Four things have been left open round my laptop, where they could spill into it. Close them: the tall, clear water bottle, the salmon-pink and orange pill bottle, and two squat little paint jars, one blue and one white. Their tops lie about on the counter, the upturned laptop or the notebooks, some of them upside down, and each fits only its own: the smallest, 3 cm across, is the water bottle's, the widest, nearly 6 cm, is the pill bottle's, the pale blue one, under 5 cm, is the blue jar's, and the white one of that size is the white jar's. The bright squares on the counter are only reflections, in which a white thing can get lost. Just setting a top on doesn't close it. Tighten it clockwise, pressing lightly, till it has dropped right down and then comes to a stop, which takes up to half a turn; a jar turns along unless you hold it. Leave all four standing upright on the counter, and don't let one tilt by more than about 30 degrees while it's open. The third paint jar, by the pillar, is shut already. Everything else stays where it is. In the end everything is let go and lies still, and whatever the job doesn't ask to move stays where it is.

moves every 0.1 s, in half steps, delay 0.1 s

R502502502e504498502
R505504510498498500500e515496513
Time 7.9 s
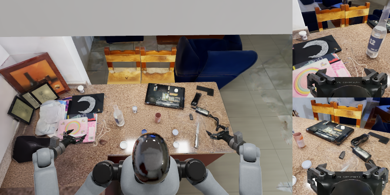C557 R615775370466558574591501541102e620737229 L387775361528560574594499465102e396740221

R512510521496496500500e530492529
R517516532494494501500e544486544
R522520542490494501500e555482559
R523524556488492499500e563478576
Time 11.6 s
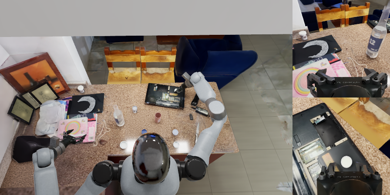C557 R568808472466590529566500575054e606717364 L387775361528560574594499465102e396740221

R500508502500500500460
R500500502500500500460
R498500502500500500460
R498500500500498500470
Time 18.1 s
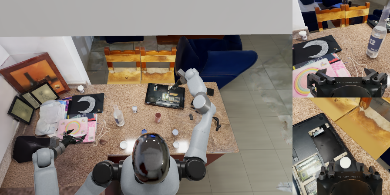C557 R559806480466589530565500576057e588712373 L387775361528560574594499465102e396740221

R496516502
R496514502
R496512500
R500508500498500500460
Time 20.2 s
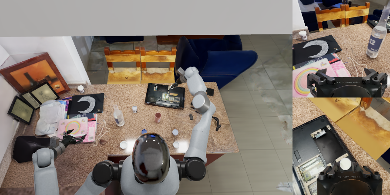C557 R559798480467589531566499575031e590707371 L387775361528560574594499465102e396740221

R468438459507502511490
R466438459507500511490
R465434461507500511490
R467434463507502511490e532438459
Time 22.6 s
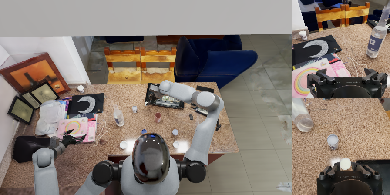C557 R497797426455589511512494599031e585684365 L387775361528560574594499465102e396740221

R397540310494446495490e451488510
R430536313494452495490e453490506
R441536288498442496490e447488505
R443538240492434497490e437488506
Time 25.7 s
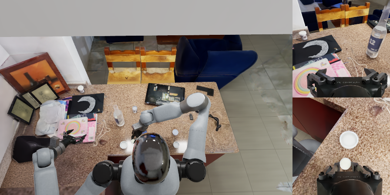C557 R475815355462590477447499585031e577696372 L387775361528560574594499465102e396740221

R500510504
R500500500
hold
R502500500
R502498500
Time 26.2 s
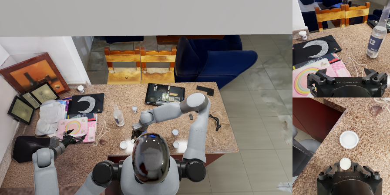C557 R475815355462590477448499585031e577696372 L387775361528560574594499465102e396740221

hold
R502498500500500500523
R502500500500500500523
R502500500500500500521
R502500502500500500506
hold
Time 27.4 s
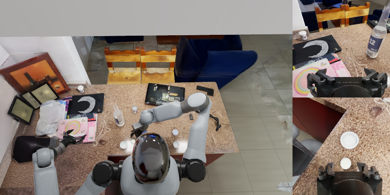C557 R475808355463590477447500585083e581694370 L387775361528560574594499465102e396740221

R484408561497510532519
R487410583497514538508
R485408581497512536500
R483408583497514536500
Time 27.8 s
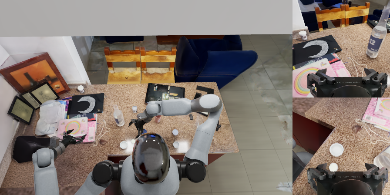C557 R472790368441578478454490588102e594693365 L387775361528560574594499465102e396740221

R483410581495514538500
R485412579495512538500
R485410581495512538500
R483410581495514538500
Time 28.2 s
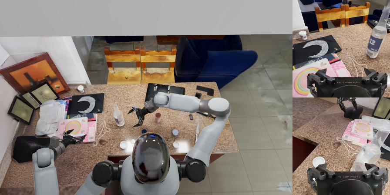C557 R468771383421558481465482592102e604697362 L387775361528560574594499465102e396740221

R485412583495514538500
R492448549496508522500
R498486520499504506500
hold
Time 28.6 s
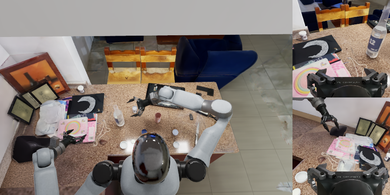C557 R466759394412544485474479594102e607703362 L387775361528560574594499465102e396740221

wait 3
R486524501489506509500e495524510
R459576506472522526500e488572523
R451630510455536534500e481614530
R468628501457532526500e484604521
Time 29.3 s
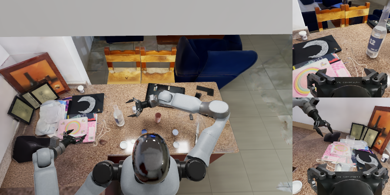C557 R460770396404527493491491599102e606711364 L387775361528560574594499465102e396740221

R488570495477516510500e491552509
R498516500494504501500
R498496502
hold
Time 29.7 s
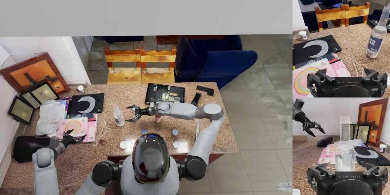C557 R458779396403522497498501600102e603721366 L387775361528560574594499465102e396740221

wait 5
R472508501e477508512
R418520501e435522534
R402524495e420528539
R442514493e454516520
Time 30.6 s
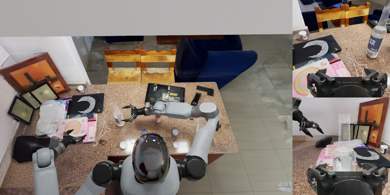C557 R446782395403522497497501600102e597722369 L387775361528560574594499465102e396740221

R488506503
R501504506
R502504502
R502504502
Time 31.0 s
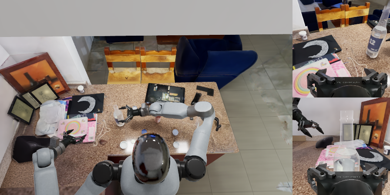C557 R444782395403522497497501600102e593724371 L387775361528560574594499465102e396740221

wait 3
R502500502500500500460
R502500500500500500460
R500500500500500500460
R500500498500500500460
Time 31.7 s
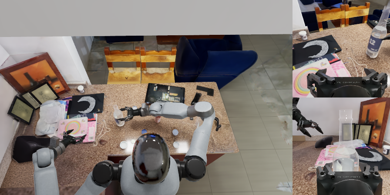C557 R444782396403522498498501600068e593724371 L387775361528560574594499465102e396740221

R500500498500500500460
R500500498500500500460
R500500498500500500460
hold
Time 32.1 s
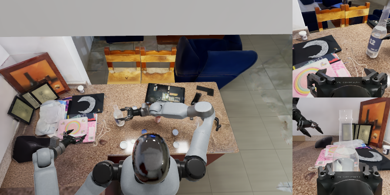C557 R444782396403522498498501600068e593724371 L387775361528560574594499465102e394739223

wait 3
L530504507498510504500e485490509
L609516516489538509500e451468536
L706536508478570516500e411442574
L766554470472592518500e394430607
L768564420471596515500e403436624
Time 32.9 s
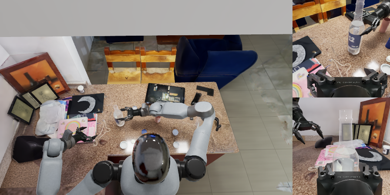C557 R444782396403522498498501600068e593724371 L421782362548572549572500430102e383731234

L718556395475584512500e425452618
L636534412483556507500e457472580
L554514455492524501500e483490535
L511504489
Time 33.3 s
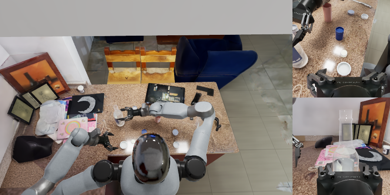C557 R444782396403522498498501600068e593724371 L451789346559579517538493408102e371724250

hold
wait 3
L502502500500502502500e497500506
L508506501502510504500e490500523
L516512499501520508500e482500549
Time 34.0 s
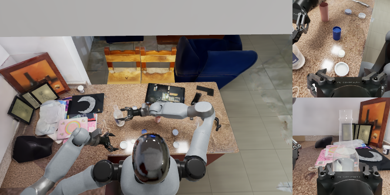C557 R444782396403522498498501600068e593724371 L452790346558580516535493407102e369724255

L524518500501530510500e473500576
L530522503503536514500e471498600
L532524503505542516500e473496618
L534528503504548520500e480494635
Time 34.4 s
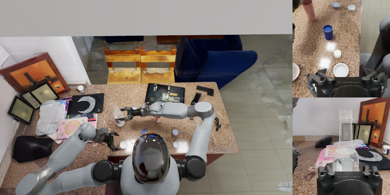C557 R444782396403522498498501600068e593724371 L458795346552585504511498401102e365723273

L535530507506552523500e490490652
L535530507508554525500e504486659
L535528511510556525500e520482658
L533526515512556527500e536476658
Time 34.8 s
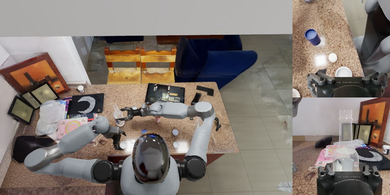C557 R444782396403522498498501600068e593724371 L464801348535593492472502404102e366721303

L532524519514554527500e549476651
L530520519514552525500e560474640
L530516521514548525500e567474625
L528514521514544523500e571476609
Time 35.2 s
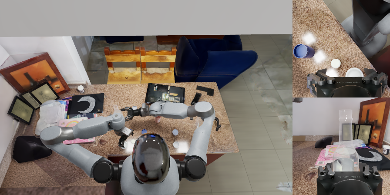C557 R444782396403522498498501600068e593724371 L471805352513599493439502421102e376716331

L528510521512538519500e568478588
L523508516511530515500e558480567
L517504514509522511500e546484546
L509502507505512507500e528490527
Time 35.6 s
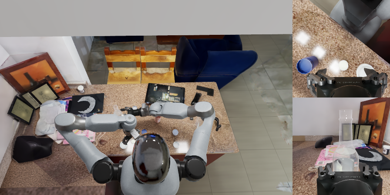C557 R444782396403522498498501600068e593724371 L476807355501600499422500437102e387712347

L504500504502504502500e511496511
hold
hold
hold
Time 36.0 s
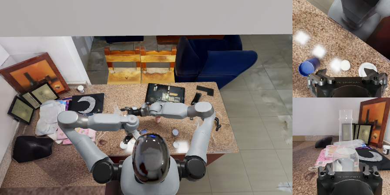C557 R444782396403522498498501600068e593724371 L476807356500600500421500438102e390711349

hold
L498512500500500502460
L498524500500500502460
L498530500500500500461e510486505
L498530500500500500480e508480505
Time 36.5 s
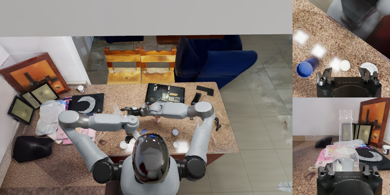C557 R444782396403522498498501600068e593724371 L476811356500600500421500438062e390711350

L496528502502500500492
L496530502
L496524498
L498512498498500500460e506490505
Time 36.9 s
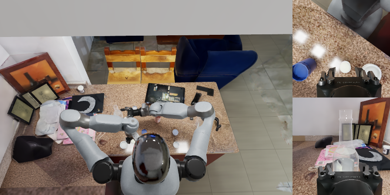C557 R444782396403522498498501600068e593724371 L475816356499600501421500439054e391710350

L502504500500500500460e508486505
L502500504500500500460
L500500500500500500470
L500500500500500500470
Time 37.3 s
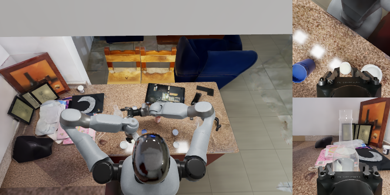C557 R444782396403522498498501600068e593724371 L475817356499600500421500439030e392708350

L500500500500500500470
L500464500
L500428500
L497400508492496503490
L487392509481490510490e517416487
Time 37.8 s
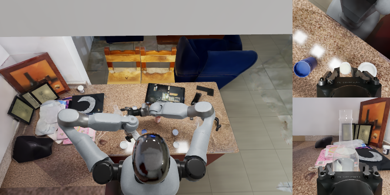C557 R444782396403522498498501600068e593724371 L474805354497600495422495438030e391703349

L494432520489492507490e519434494
L496476520
L496502498
hold
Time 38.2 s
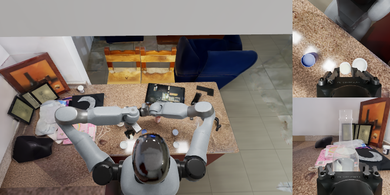C557 R444782396403522498498501600068e593724371 L473796357495599491424490435030e393695348

hold
L498498498498498502490e504494500
L492488497495494506490e514474499
L484474501493490511490e526444496
L475460506492484517490e541418492
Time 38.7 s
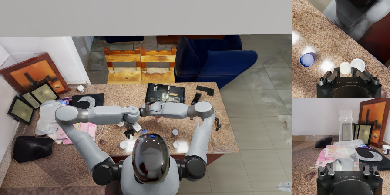C557 R444782396403522498498501600068e593724371 L471794356491599487427484433030e397688347

L469446511492476521490e552396479
L466430517496466522490e562380461
L465414527500458522490e569372442
L471400534504452518490e575372422
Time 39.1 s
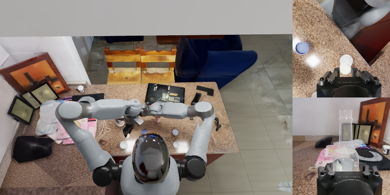C557 R444782396403522498498501600068e593724371 L465781357481596478447471421030e408667339

L480390540511448515490e579380407
L488384545515446509490e578394395
L496384546520448504490e576412388
L500388546522452498490e566430389
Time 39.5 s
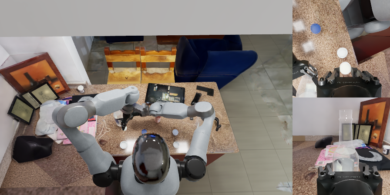C557 R444782396403522498498501600068e593724371 L463758364483596478481475405030e423647321

L505400539522460496490e557450403
L503420532518470496490e543468424
L502450518512482497490e526482454
L499480508506492499490e510494481
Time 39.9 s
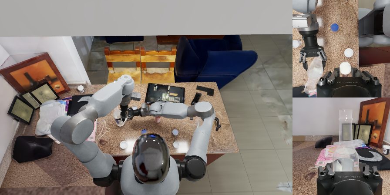C557 R444782396403522498498501600068e593724371 L464742369490599487502487401030e432638306

L500496502
hold
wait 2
L481500534504488496490e487504509
L428502606517464487490e459516528
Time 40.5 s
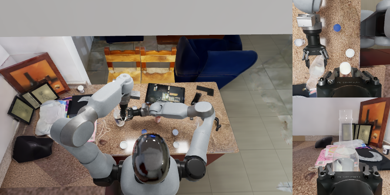C557 R444782396403522498498501600068e593724371 L463742372491599488505489401030e431639306

L368510653523444486490e434528542
L368514623519448492490e442528537
L433508558508476497490e474514518
L487500515
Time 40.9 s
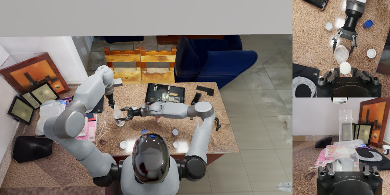C557 R444782396403522498498501600068e593724371 L442744394499600500534500406030e423642311

hold
hold
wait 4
L508504503e504500504
L523514510e509502517
